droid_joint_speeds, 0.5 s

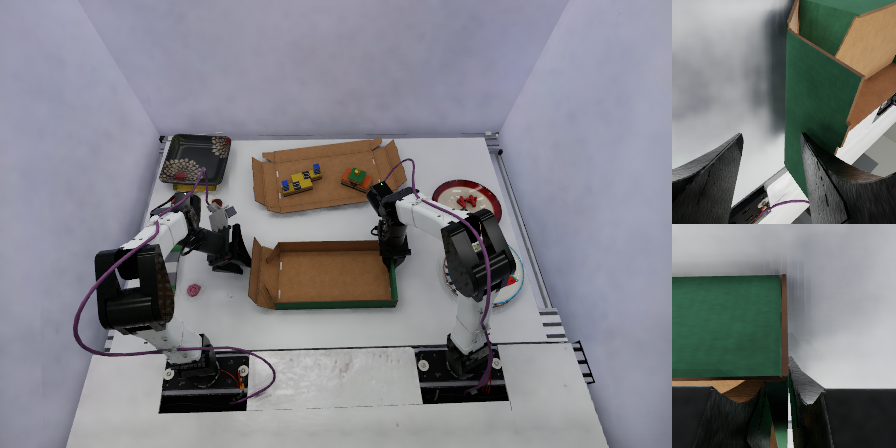R joints 26 109 71 -54 0 26, 261 -164 22, -2 -2 -100, 0 -100 2, 8. L joints 5 95 57 -50 39 3, 253 226 63, 9 -63 -77, 0 -77 63, 46. Camera -158 4 953, 51 -2 -86, -3 -100 1

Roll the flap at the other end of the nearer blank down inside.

[0.00, 0.00, 0.00, 0.00, 0.00, 0.00, 1.00, -0.21, -0.05, -0.10, 0.26, 0.01, -0.30, 0.50]
